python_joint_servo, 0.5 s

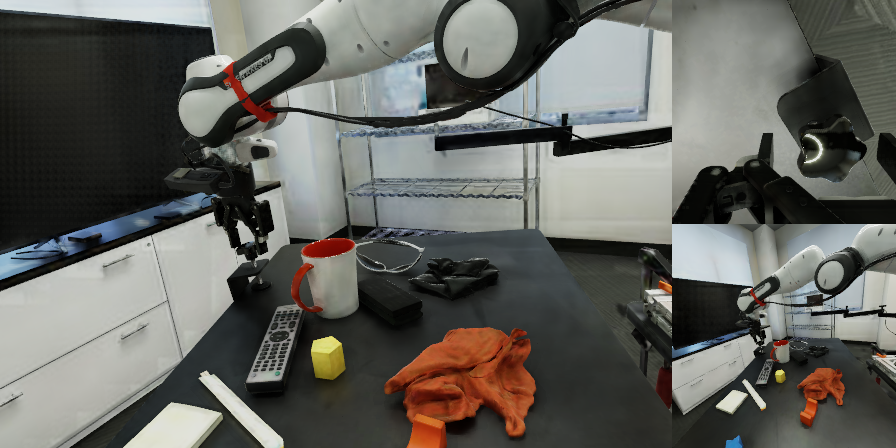R joints -21 68 -8 -41 4 109 95, 733 -351 84, 1 -5 -100, 86 -51 4, 77. Camera 409 415 349, 18 -94 -28, -98 -15 -14
arm.servo_j([-0.374, 1.183, -0.144, -0.707, 0.078, 1.909, 1.653])
arm.gripper.move(0.077)

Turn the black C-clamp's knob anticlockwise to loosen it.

arm.servo_j([-0.371, 1.185, -0.145, -0.728, 0.075, 1.955, 1.647])
